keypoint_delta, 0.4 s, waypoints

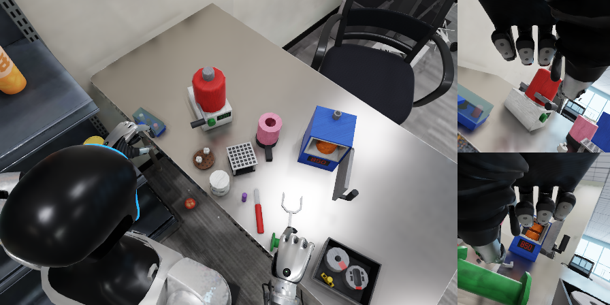R 150 711 126, 12 81 57, -24 58 -77, 32, tips 10 -80 138, 11 -128 136, 15 -88 86, 26 -92 78, 38 -100 70. L -194 643 355, 85 52 9, 14 -39 91, 19, tips 7 87 129, 6 123 129, 11 95 81, 26 99 78, 41 102 69. Camera 781, 0 89 45, 100 0 0

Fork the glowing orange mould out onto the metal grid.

R492519487502493506506500498t500499500i500500500l500500500 L500500500500499504499502496t500500500i500500500
